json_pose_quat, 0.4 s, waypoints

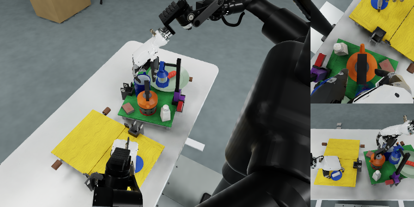R 421 -56 171, -25 35 -90, 81 59 0, 42, tips -17 113 201, -17 171 214, -29 117 165, -49 121 160, -70 124 156. L 333 179 19, -14 -9 -99, 52 -86 0, 69, tips 18 86 205, 19 183 206, 30 114 157, 51 119 153, 72 124 149. Camera 112 398 697, 33 -55 -77, -86 -51 0
{"right": {"position": [0.421, -0.056, 0.171], "rotation": [0.195, -0.441, -0.870, -0.101], "gripper": 0.042, "thumb": [-0.017, 0.113, 0.201], "index": [-0.017, 0.171, 0.214], "middle": [-0.029, 0.117, 0.165], "ring": [-0.049, 0.121, 0.160], "little": [-0.070, 0.124, 0.156]}, "left": {"position": [0.333, 0.179, 0.019], "rotation": [0.023, 0.960, 0.267, -0.081], "gripper": 0.069, "thumb": [0.018, 0.086, 0.205], "index": [0.019, 0.183, 0.206], "middle": [0.030, 0.114, 0.157], "ring": [0.051, 0.119, 0.153], "little": [0.072, 0.124, 0.149]}}

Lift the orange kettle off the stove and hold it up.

{"right": {"position": [0.419, -0.052, 0.141], "gripper": 0.031, "thumb": [-0.017, 0.115, 0.200], "index": [-0.017, 0.168, 0.214]}, "left": {"position": [0.331, 0.180, 0.025], "gripper": 0.029, "thumb": [0.019, 0.098, 0.206], "index": [0.021, 0.171, 0.209]}}
